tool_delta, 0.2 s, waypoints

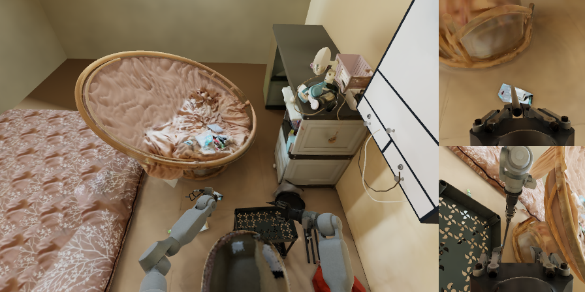R 249 1085 586, -75 43 50, 2 -74 67, 47. L -51 1285 780, 5 76 65, 100 0 -7, 13. Camera 1489, 0 73 69, 100 0 0

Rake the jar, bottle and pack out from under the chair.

R500500500500500500501 L518498549500499500487
